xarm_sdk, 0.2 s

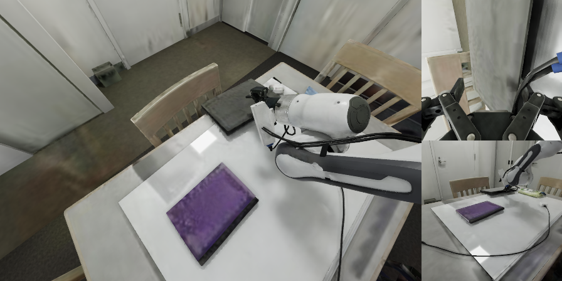R 841 -178 82, 72 -13 -68, -68 7 -73, 88. Camera 655 194 544, 34 -29 -89, -65 -76 0
arm.set_servo_cartesian([841.2, -178.4, 82.4, -133.2, -2.1, -98.2])
arm.set_gripper_position(850)

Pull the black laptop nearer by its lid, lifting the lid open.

arm.set_servo_cartesian([849.8, -179.0, 108.0, -133.0, -2.0, -98.4])
arm.set_gripper_position(848)
